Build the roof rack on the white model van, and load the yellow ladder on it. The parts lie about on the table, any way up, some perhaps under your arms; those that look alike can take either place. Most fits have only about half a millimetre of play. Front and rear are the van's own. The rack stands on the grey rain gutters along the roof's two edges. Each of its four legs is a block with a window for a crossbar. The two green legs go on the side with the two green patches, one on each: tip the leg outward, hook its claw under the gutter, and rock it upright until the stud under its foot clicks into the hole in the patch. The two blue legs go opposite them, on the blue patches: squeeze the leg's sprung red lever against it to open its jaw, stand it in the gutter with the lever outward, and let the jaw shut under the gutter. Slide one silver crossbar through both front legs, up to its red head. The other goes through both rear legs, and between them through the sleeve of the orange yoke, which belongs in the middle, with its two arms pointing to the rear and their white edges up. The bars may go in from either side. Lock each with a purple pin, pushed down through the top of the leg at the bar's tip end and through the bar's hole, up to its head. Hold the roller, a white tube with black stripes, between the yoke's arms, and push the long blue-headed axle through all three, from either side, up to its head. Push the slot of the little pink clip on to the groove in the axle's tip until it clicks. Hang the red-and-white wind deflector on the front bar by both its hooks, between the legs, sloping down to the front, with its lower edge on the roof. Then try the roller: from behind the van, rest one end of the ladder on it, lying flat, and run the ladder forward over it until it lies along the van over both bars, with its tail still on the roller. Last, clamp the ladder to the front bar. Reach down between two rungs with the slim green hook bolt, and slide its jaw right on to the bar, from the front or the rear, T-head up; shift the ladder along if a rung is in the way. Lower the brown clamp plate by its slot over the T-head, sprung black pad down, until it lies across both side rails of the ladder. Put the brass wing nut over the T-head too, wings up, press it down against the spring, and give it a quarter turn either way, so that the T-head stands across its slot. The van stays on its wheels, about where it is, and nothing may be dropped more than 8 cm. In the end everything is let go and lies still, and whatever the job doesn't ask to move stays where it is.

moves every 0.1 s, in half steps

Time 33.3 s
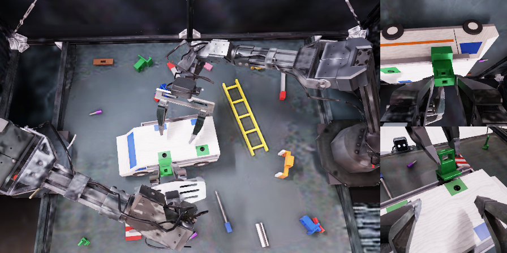C571 R494670301473538411404498528068 L488670283480576562598510519028

L500502508
L501500506
L501500504
L501500504
L501500504
L501500506
L499498504
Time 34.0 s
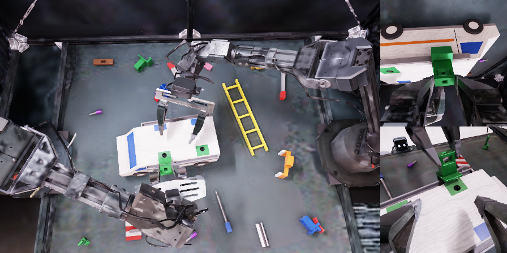C571 R494670301473538411404498528068 L488670284480576562598510519028

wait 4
L499504504500498500490
L498506510500496498490
L501504515
L500502516
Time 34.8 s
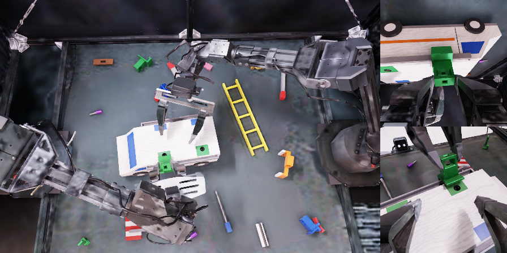C571 R494670301473538411404498528068 L488670286480576562597509521028

L499500522
L498498526
L498500524
L500502516
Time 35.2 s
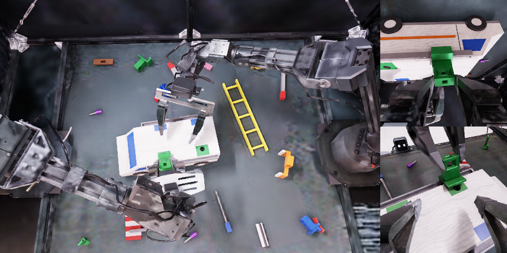C571 R494670301473538411404498528068 L487670287481576562598508520028

L500500516
L499502520491498502490
L498502524484498500490
L498502526476498498490
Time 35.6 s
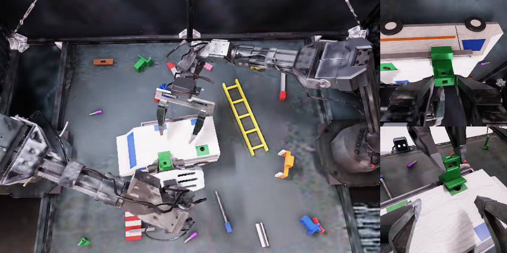C571 R494670301473538411404498528068 L487670288482581556598508519028

L498502526474498498490
L498502524484498500490
L499504522485498501490
L499504522484498498490
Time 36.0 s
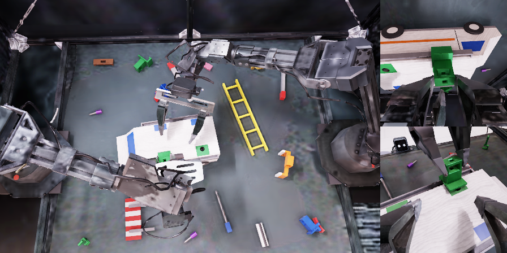C571 R494670301473538411404498528068 L487670289483587546598509518028

L497506520480498497490
L499508520480498499490
L500508518478498499490
L498510518478498499490
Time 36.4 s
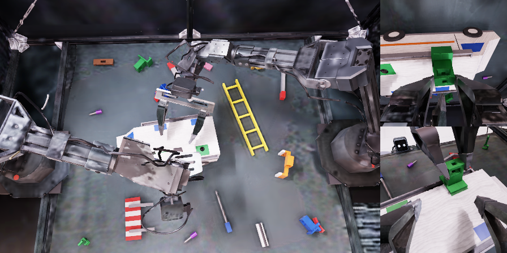C571 R494670301473538411404498528068 L487671290485592535598510517028

L499508514486498499490
L499506512494498501490
L500506510
L500506510
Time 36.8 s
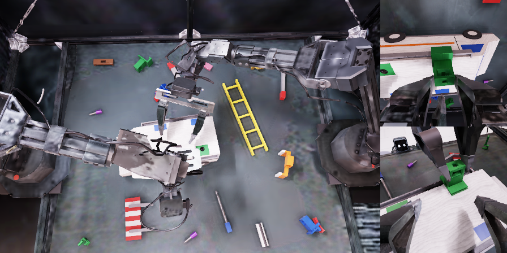C571 R494670301473538411404498528068 L487671291486594529598510517028

L500506510
L500506510
L500506510
L500506510
L502504509
L502504509
L499504504
L500500498
L500500500500498500514
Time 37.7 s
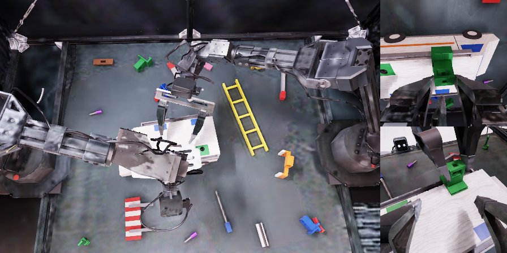C571 R494670301473538411404498528068 L487671291486595529598510517028

L500500500500498500510
L500502500500498500508
L500502492
L501500486
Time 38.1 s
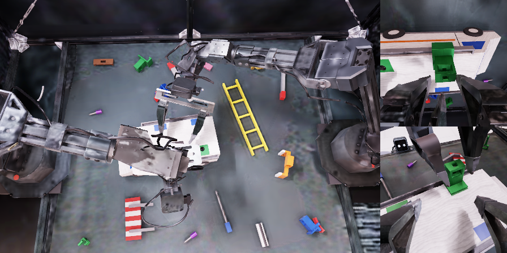C571 R494670301473538411404498528068 L487671293485595529598510519037

L499502485
L502494484
L502488484
L509458480
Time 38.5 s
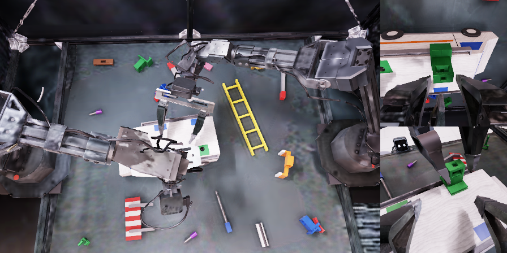C571 R494670301473538411404498528068 L486671292484594529598511519037

L514432475
L514446479
L508472483
L508488492
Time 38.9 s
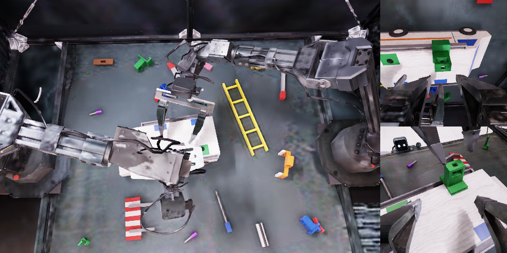C571 R494670301473538411404498528068 L487663290484594529598510519037

L508492492
L508494492
L508494492
L503498495
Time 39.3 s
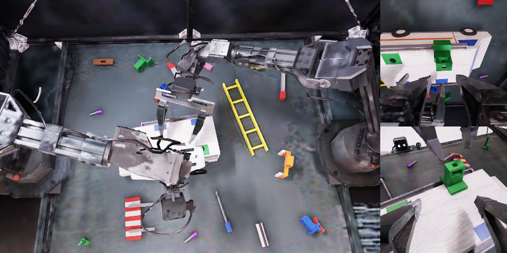C571 R494670301473538411404498528068 L488662289485595529598510519037

L503500497
hold
hold
hold
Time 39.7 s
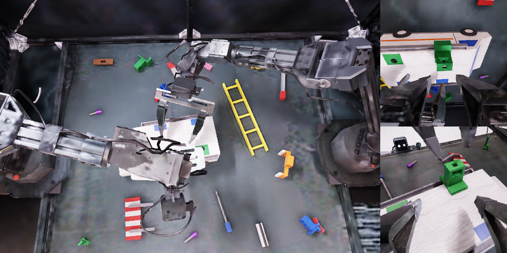C571 R494670301473538411404498528068 L488662289486595529598509518037

hold
L491476502500498500500
L481448502500494498500
L461436507499484494500
L443434513499474487500
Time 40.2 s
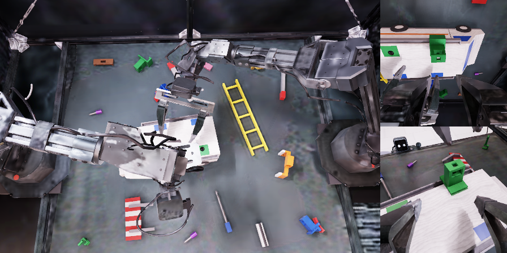C571 R494670301473538411404498528068 L484655289485595528597508524037

L438444518499472487500
L430456524499468489500
L426464531497462487500
L444476527499470489500
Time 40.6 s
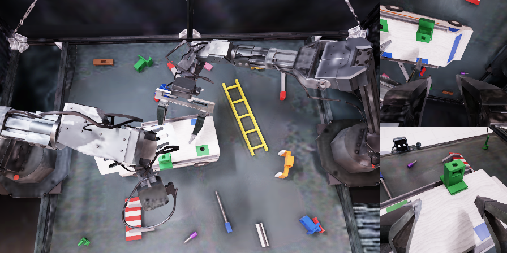C571 R494670301473538411404498528068 L474647292488596525591501541037

L445480532499468489500
L438480534499462489500
L434478543498456485500
L433482545498454485500
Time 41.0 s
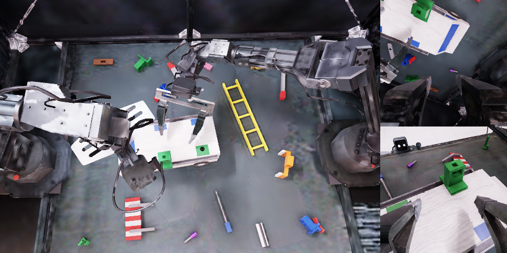C571 R494670301473538411404498528068 L464642297491597522580494560037

L439488547499454485500
L443494548499454485500
L447500549498454485500
L451502550498454485500
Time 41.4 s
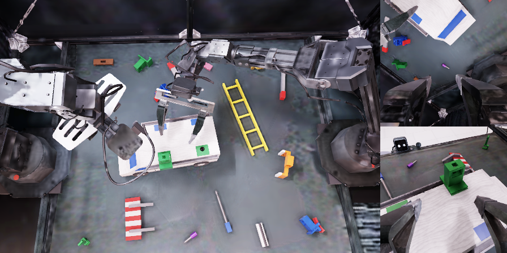C571 R494670301473538411404498528068 L455640305496598519560487579037

R498476508498504500500 L456508553497454487500
R498454518498510500500 L460512552497454487500
R495452546500524502500 L466518555497454487500
R492460572501538504500 L470522556499454487500
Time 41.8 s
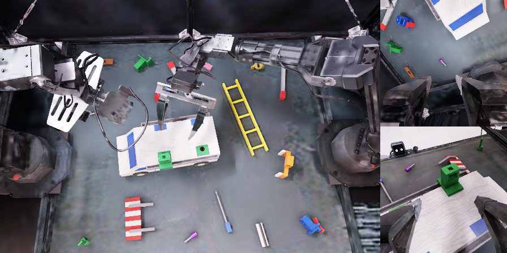C571 R493666304467537413406499535068 L449640314501599517535484592037

R492482584502546500500 L475528558497452487500
R493492587500546500500 L479530561498452485500
R494498585500546500500 L485536562498454485500
R494502583500546502500 L487540563497454487500
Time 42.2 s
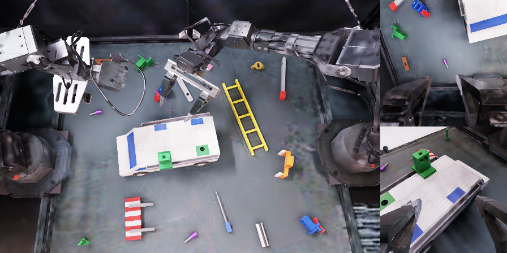C571 R492666319445538426419499559068 L446644324507598517507483598037

R494506585500546502500 L492544566497454487500
R494508583500546502500 L495548569497454487500
R495514585500546500500 L501556570497454487500
R495514585501546502500 L505562571495454486500
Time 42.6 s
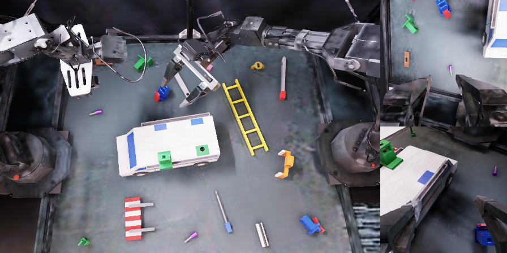C571 R490669333427538443438499579068 L446650336512597519479484596037

R496506557501530502500 L503548548496468493500
R499508555501530502500 L505548547496470493500
R497512561501532502500 L509556554496468493500
R499510555502528500500 L505552547496470493500
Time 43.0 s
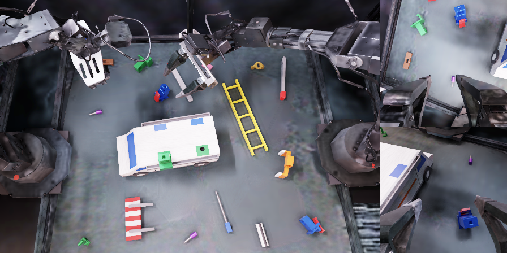C571 R489673342418538457453499588068 L448656345515597520461487591037

R500514560500530500500 L505554548496470493500
R499518562500532500500 L511560554496468491500
R501520556500530500500 L510556550496470493500
R500524558500530500500 L512558552496470493500
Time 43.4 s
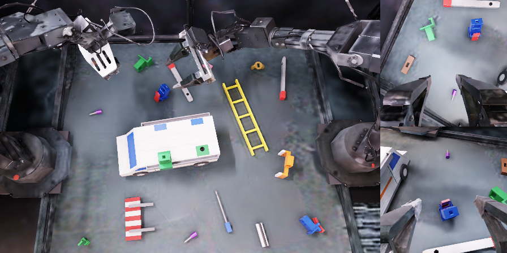C571 R488675351411537472469498595068 L451664353517596522446491583037

R502532560498532500500 L516564553496468493500
R502536558498530500500 L516560553496468491500
R502540558499530498500 L517560556498470491500
R503542556499530498500 L523560559498472491500
